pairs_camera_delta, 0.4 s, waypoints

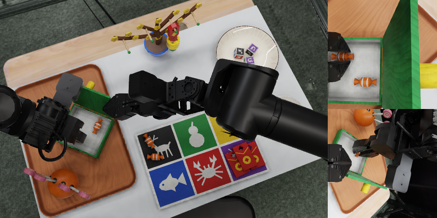R -128 1 768, -79 16 60, 1 -96 26, 0. L -244 71 861, -10 22 97, 92 38 1, 17. Camera 877, 0 -26 -96

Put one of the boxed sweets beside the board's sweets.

R: position x=+0 y=+0 z=+0 rotation rx=+0.1 ry=+0.1 rz=+0.6 | L: position x=+2 y=-5 z=-28 rotation rx=-0.2 ry=+0.3 rz=+0.2 grip=-17
